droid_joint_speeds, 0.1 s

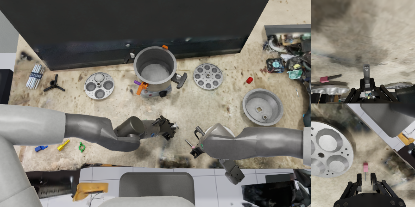R joints 125 44 -137 -132 -40 -41 36, 268 -148 47, 8 7 -99, -69 72 -1, 19. L joints -105 27 126 -116 72 -19 -19, 349 -62 31, 24 -54 -81, 90 43 -2, 10. Camera 146 0 849, 34 0 -94, 0 -100 0

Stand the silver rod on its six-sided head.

[0.00, 0.00, 0.00, 0.00, 0.00, 0.00, 0.00, 0.74, -0.10, 0.04, -0.06, -0.07, -0.08, -0.07, 0.00, 1.00]
